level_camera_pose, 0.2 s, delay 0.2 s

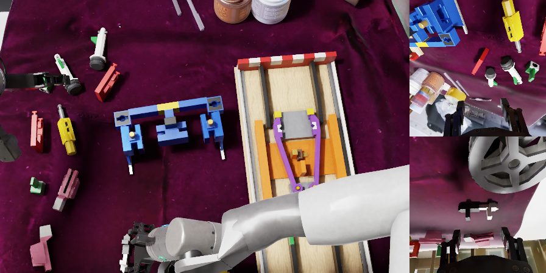R -137 1041 117, -49 87 3, -6 0 -100, 62. L -290 935 419, 44 82 38, -89 44 8, 57. Camera 1113, 0 95 32, 100 0 0
R466760279451587503494500400062 L428734355544582538411544508057

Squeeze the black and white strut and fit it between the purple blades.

R466760280451587503494500400064 L416735362533589532406530515058
